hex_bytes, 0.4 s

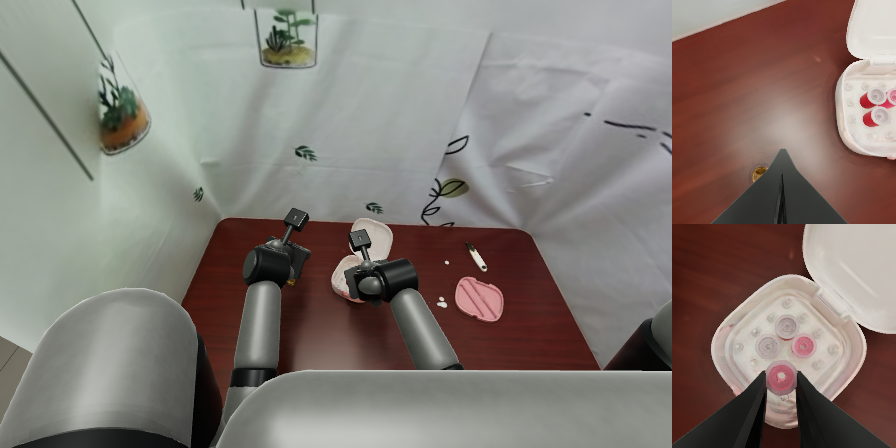R 57 632 421, -19 81 55, 95 0 32, 20. L -90 592 454, 31 76 57, 88 -1 -47, 0. Base. Camera 697, 0 72 69, 100 0 0

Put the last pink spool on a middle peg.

7A981D8927D880A7E9D7E800800800800800800FFF800800800
